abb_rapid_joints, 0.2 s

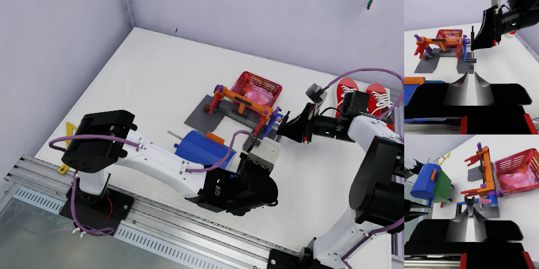R joints 0 104 66 -30 -73 -45, 344 -148 123, 10 96 -27, 91 -20 -36, 13. L joints -81 108 67 13 -67 -26, 216 -112 152, 96 -20 -18, -20 -98 0, 16. Camera -153 -67 800, 50 17 -85, 33 -94 1
T_ROB_R: MoveAbsJ [-0.1,103.5,65.8,-29.7,-73.4,-44.9], vmax, fine, tool0;
T_ROB_R: g_MoveTo 12.7;
T_ROB_L: MoveAbsJ [-81.0,107.5,66.7,13.0,-67.2,-26.1], vmax, fine, tool0;
T_ROB_L: g_MoveTo 15.7;

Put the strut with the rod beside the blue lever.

T_ROB_R: MoveAbsJ [-0.1,103.6,64.9,-28.5,-73.3,-44.6], vmax, fine, tool0;
T_ROB_R: g_MoveTo 0.0;
T_ROB_L: g_MoveTo 14.7;
